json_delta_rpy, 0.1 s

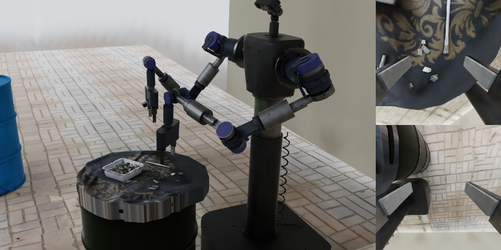R 415 -480 124, -1 0 -100, -3 -100 0, 90. L 460 -38 73, -1 -14 -99, -73 -68 10, 90. Camera 974 1681 889, -32 -88 -34, -94 34 0

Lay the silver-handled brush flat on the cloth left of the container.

{"left": {"position": {"x": 3.7, "y": -15.0, "z": -5.3}, "rotation": {"roll": 0.5, "pitch": -1.1, "yaw": -0.3}}}
